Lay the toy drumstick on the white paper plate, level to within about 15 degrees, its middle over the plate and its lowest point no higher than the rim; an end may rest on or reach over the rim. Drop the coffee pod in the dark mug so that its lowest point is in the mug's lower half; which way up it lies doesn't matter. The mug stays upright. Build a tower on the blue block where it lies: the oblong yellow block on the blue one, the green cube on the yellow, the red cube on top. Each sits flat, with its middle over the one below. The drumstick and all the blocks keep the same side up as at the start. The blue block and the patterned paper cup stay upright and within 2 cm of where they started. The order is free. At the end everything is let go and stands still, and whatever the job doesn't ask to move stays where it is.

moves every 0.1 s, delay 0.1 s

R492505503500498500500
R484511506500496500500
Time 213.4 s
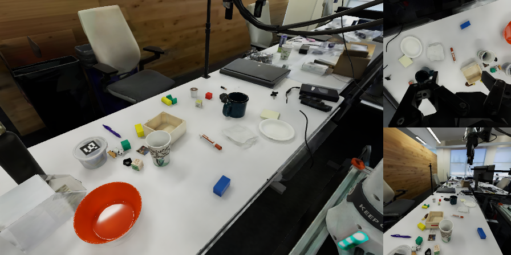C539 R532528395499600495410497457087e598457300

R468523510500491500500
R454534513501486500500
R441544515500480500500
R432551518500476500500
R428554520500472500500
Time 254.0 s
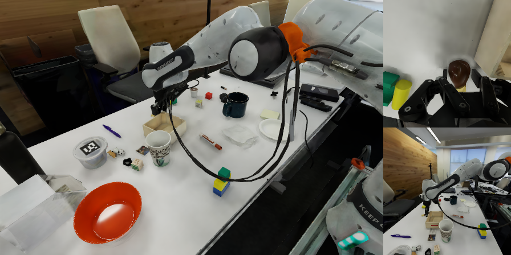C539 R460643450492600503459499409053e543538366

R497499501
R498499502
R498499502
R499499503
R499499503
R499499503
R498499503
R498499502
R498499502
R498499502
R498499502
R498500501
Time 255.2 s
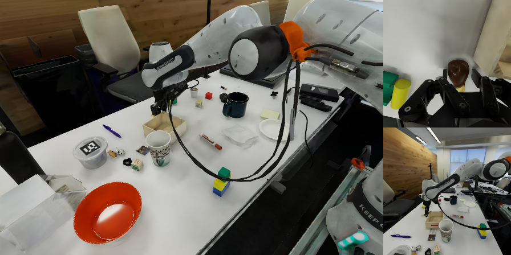C539 R460643450491600503459499409053e543537366

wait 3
R499502500
R499503500
R499503500501500500472
R499503500501500500472
R499503500501500500463
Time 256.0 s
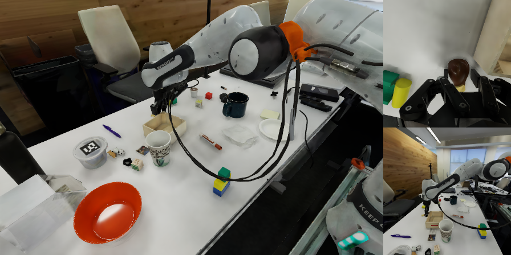C539 R460643451491600503458499409042e543537366

R500503500500500500470
R501503500500500500460
R501503500500500500460
R500495500500500500460
R498486500
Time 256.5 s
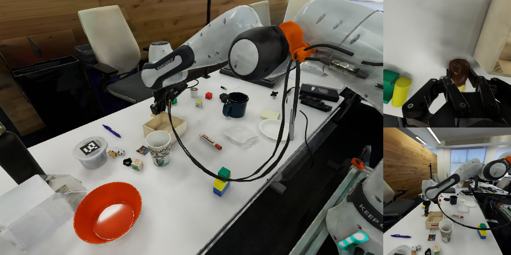C539 R459643451491600504458500409041e543535366

R501466499500501500490
R504446499500502500490
R524429494499505499490
R545421487499507498490
R573431479498508498490
R595445471497509497490
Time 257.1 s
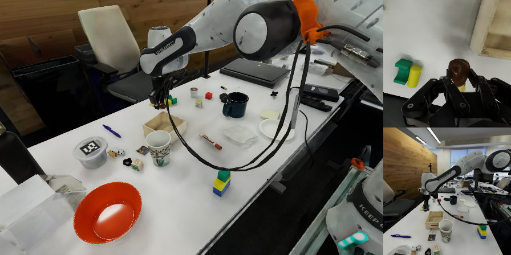C539 R461621455488599509453503412041e547520365

R615473455494510495490
R628506436490511493490
R634534422487512492490
R635547415487512493490
R631544416488513494490
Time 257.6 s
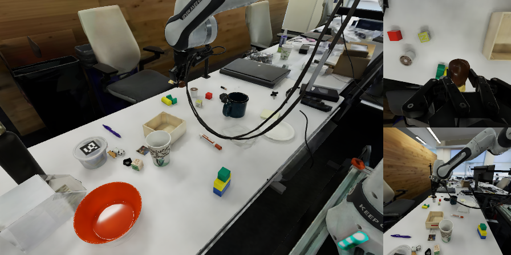C539 R488605457488598514442505418041e560493361

R623529425491513496490
R613508441495513498490
R603490456498513500490
R598482463499512501490
R596482466500511502490
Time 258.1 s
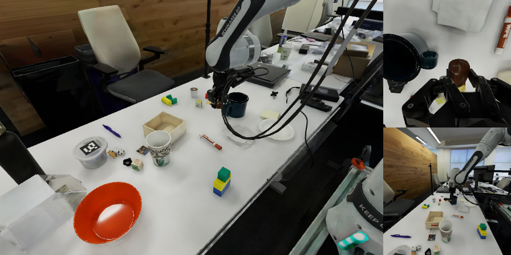C539 R530620438495600507429501430041e573480355

R594485467500511502490
R594488468501511501490
R592494469501510501490
R590498471501509501490
R583507474501508501490
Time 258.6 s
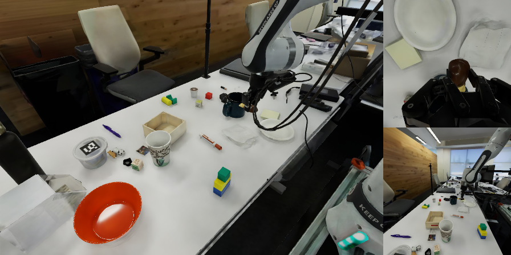C539 R565619429496600507419501442041e585471348

R578515477501507501490
R561525483501506501490
R546534488500504501490
R525537495
R510537499
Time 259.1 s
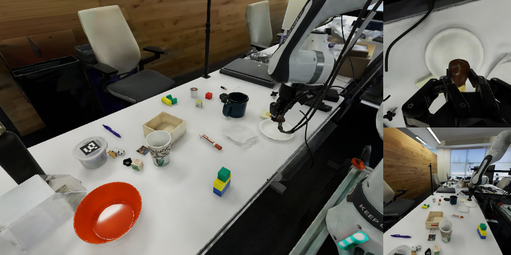C539 R591628422497600508413502450041e592472350

R502529500
R499520500
R500510502
R501502503
R502497505
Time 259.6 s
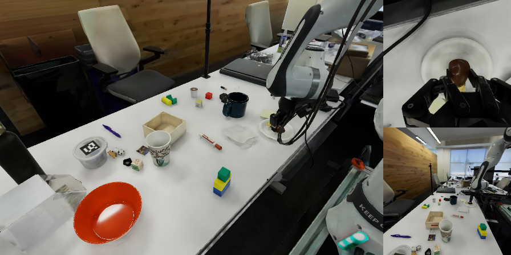C539 R592639419497600507413501451041e594478358

R502495505
R502495505
R502495504
R502496503
R501497501
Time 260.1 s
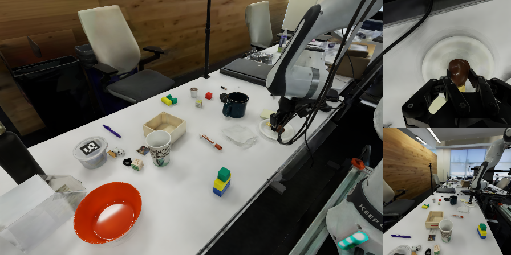C539 R592638421496600508413501450041e594478358

R500497500
R499498499
R499498499
R499498499
R500498499
R500498498
R500498498
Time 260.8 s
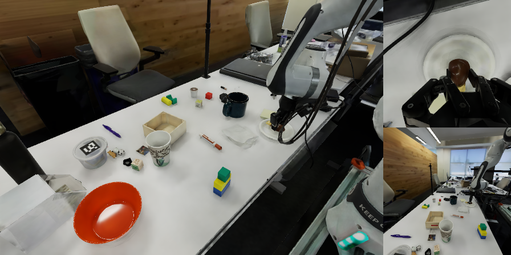C539 R592638421496600509413501450041e595478358

R500499497
R500500497
R500500497
R500500497
R500500498
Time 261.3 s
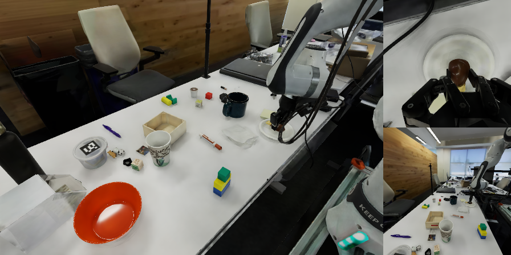C539 R592638421496600508414500450041e595478358

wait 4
R500503501
R501507502500501501490
R501510502
R500513502
R500515502
R500515503
R499513505
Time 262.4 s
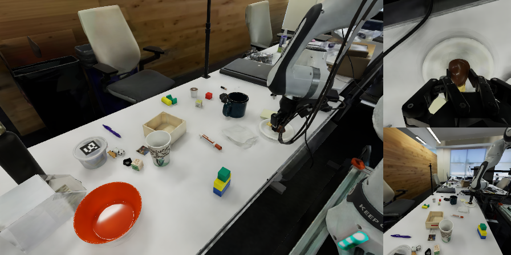C539 R592639420495600507413499451041e595478358

R500511507
R500509508502499500527
R500508508502499500527
R500508508502499500527
R500508507502500500520
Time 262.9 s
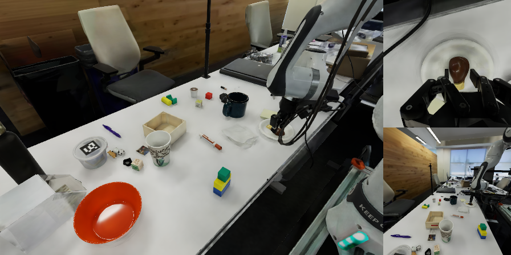C539 R592640420495600507413499450056e595479359

R500498502502500500511
R501487498
R498465498
R496445500502500501500
R481433511503500502500
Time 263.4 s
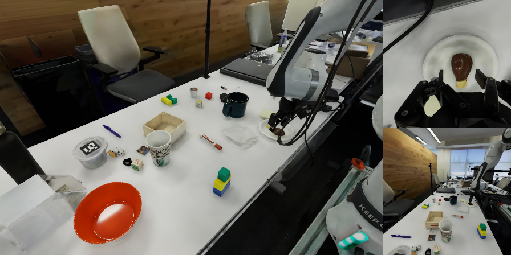C539 R592638423495599510413501450067e595478358

R467427519504501503500
R449437531505501504512
R437449540506502505512
R430466548506503506510
R429478552506503506500
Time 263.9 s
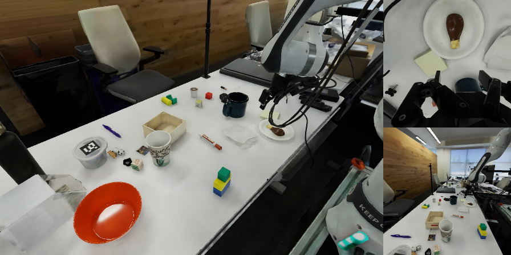C539 R576616438490597521414502449079e591472350

R430488555506503507500
R431495559507504507500
R431499562508504507500
R430500564509504507500
R429500565510504506500
